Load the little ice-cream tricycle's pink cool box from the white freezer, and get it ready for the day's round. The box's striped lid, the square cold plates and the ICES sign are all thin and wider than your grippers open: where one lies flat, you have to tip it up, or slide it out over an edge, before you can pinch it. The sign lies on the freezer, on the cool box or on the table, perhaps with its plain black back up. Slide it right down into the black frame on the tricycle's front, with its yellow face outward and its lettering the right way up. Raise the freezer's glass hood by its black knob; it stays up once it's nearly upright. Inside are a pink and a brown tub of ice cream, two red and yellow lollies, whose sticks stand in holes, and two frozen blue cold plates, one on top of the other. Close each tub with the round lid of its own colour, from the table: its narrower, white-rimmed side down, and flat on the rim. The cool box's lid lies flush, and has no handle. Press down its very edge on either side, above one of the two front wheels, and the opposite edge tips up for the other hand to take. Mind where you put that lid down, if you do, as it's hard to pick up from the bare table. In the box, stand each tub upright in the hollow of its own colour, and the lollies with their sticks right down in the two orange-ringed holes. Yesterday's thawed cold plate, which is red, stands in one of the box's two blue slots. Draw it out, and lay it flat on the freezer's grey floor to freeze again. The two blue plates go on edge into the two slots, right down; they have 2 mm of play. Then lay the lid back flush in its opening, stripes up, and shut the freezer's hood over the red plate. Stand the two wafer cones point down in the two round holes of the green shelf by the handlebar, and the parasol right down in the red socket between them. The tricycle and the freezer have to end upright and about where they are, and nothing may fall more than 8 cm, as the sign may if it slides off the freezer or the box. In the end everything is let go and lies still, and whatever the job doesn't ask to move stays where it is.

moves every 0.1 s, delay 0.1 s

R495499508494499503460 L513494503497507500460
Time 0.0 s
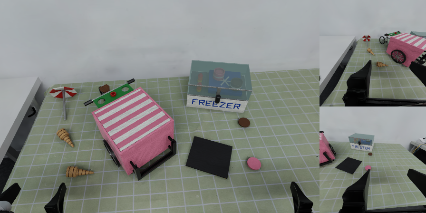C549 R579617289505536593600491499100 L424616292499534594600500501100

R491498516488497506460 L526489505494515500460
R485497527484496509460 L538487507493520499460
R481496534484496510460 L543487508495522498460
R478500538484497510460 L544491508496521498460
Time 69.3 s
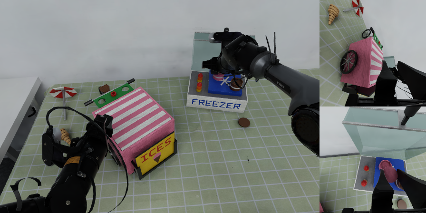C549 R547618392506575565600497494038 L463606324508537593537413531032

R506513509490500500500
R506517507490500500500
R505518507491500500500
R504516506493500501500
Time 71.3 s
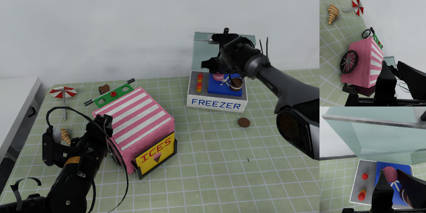C549 R548625398506576565600497495038 L463606324508537593537413531032

R500500500500501500517
R500500500500501500517
R501500500500500500510
hold
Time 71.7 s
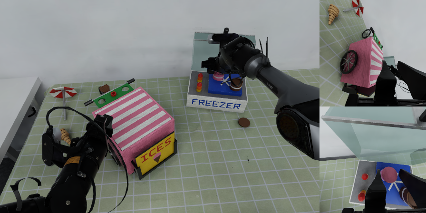C549 R549625398506575565600497494054 L463606324508537593537413531032

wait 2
R499493496
R499485492
R499479489
R499477487
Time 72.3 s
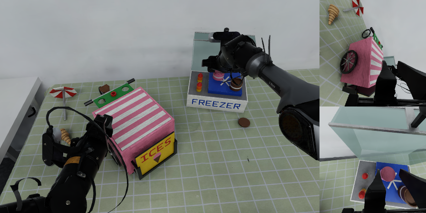C549 R549621397506575566600497494054 L463606324508537593537413531032

R505487475495500499500
R512497465492499499500
R517504459491499499500
R518509459491498500500
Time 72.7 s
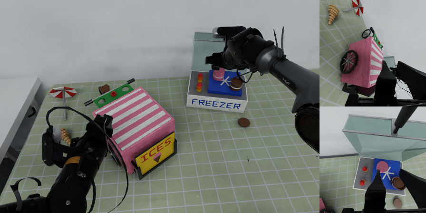C549 R551616387506578562600496496054 L463606324508537593537413531032

R520511462492498500500
R519512464493498500500
R517519467494499501500
R516525470494499501500
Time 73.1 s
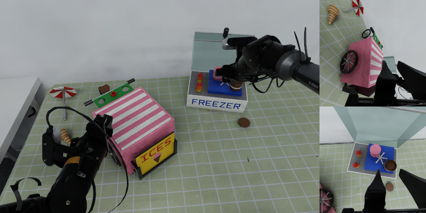C549 R557619373505583556600495498054 L463606324508537593537413531032

R516529472494498501500
R515532474494498501500
R514534476494498501500
R513532479495499501500
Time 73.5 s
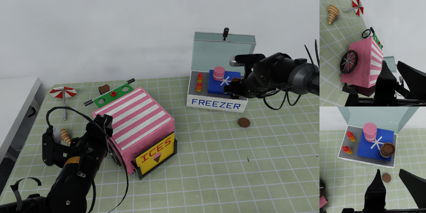C549 R561629364503587550600496501054 L463606324508537593537413531032

R509523486497499501500
R508519489497500501500
R507517491
R507517491498500501500
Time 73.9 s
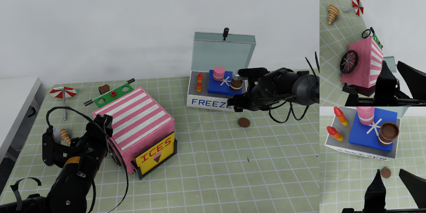C549 R564636359502588547600496503054 L463606324508537593537413531032

R506516491
R505513493498500501500
R505511494
R505510495498500501500
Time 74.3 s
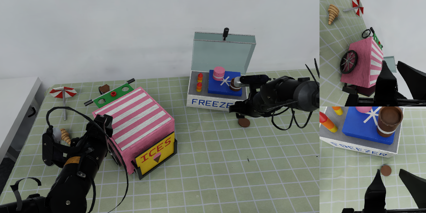C549 R565640356502589546600496504054 L463606324508537593537413531032

R504511495
R504511495
R504511495497501501500
R504510496
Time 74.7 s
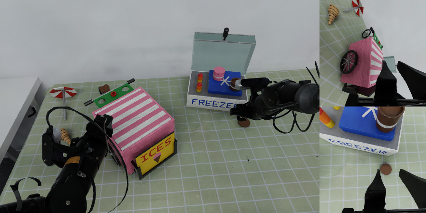C549 R566641355501589545600496504054 L463606324508537593537413531032

R503508497
R503508497
R503508497
R503508497
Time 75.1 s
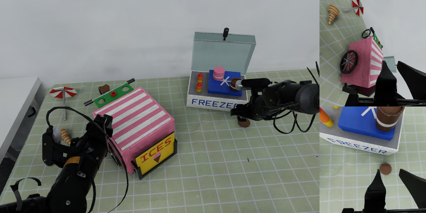C549 R566641355501589545600497505054 L463606324508537593537413531032

R503508497
R502507497
R501505498
R501503498
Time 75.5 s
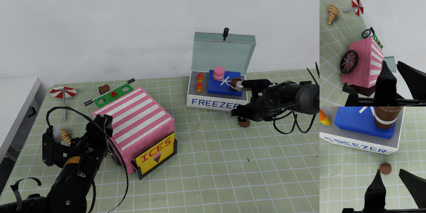C549 R567643355501590544600497504054 L463606324508537593537413531032

R501502498
hold
hold
hold
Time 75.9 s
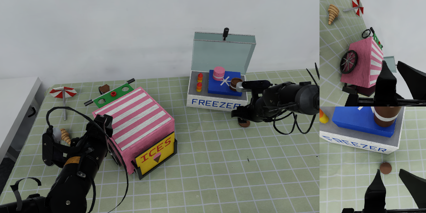C549 R567643354501590544600497504054 L463606324508537593537413531032

hold
R500507502
R500512503
R499513504
R499510507
R500508508
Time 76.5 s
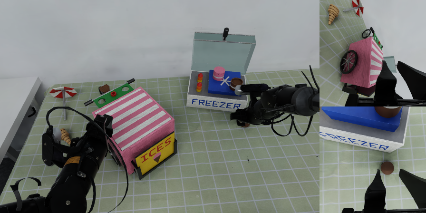C549 R567648354501591541600498503054 L463606324508537593537413531032

R500506509
R500505510503499500500
R499503511503499500500
R499502512504499500500
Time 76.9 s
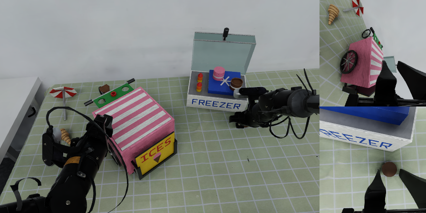C549 R567652354501591540600498503054 L463606324508537593537413531032

R499500511504499500500
R499497509504500500500
R500497507
R500497506502500500495
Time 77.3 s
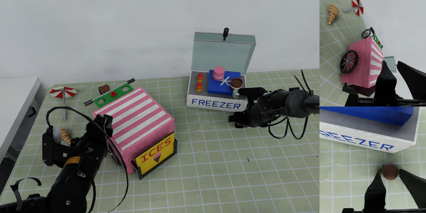C549 R567652356501591542600498504054 L463606324508537593537413531032

R499497506502499500495
R499498506502499500493
R499498505502500500493
R499498504501500500493
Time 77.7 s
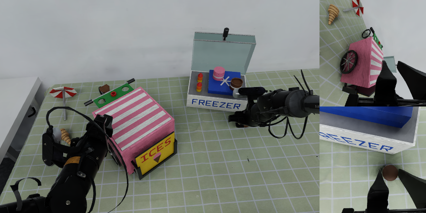C549 R567652356501590543600498504045 L463606324508537593537413531032

R500498502501500500493
R500498501501500500493
R500499500500500500493
R500499500500500500493
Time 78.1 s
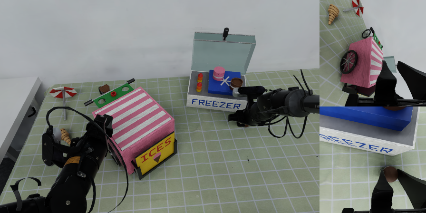C549 R567652357501590543600498504039 L463606324508537593537413531032

R500499500500500500495
R500499500500500500495
R500500500500500500506
hold
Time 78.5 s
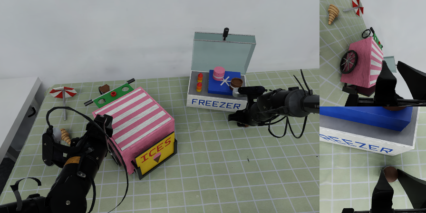C549 R567652357501590543600497504038 L463606324508537593537413531032

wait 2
R499483499
R498467499500499499500
R495448501499497499500
R490437503499496500500
R489437512499496500500
